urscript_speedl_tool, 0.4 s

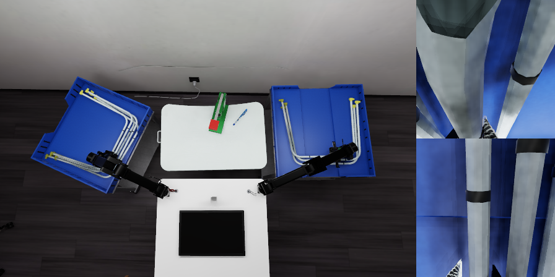R 808 1727 222, 9 100 0, 3 0 -100, 24. L -668 1704 240, 12 89 44, -91 -8 41, 15. Camera 1712, -2 98 20, 100 2 0

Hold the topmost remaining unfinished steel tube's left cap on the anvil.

speedl(in_tool([-0.002, 0.001, 0.009, 0.01, 0.02, -0.02]), a=5) # right
rq_move(255) # right
speedl(in_tool([-0.036, 0.005, -0.063, 0.00, -0.01, -0.01]), a=5) # left
rq_move(183) # left
